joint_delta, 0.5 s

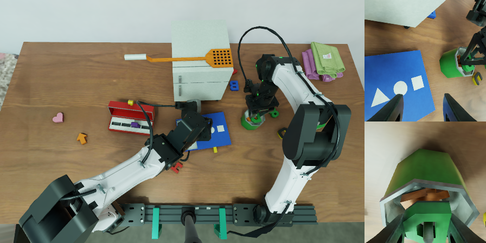R joints 0 124 97 -75 2 -11, 363 -262 72, -21 -4 -98, 18 -98 0, 35. L joints -48 88 47 3 -4 -50, 299 -54 152, 59 -53 -61, -14 -81 58, 36. Camera 67 33 794, 34 -1 -94, 0 -100 1

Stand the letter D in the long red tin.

R498488630367499503494 L489623376984495548501
